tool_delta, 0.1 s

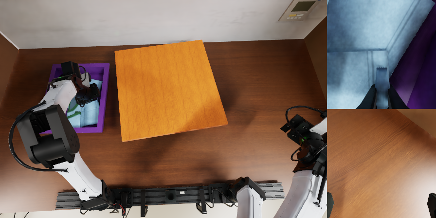R 480 575 155, 50 65 57, 75 0 -66, 95. L -327 765 361, 4 96 26, 94 -12 32, 11. Camera 794, 0 93 36, 100 0 0

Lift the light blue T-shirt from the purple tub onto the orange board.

R500500500500500500500 L504498489509500496489
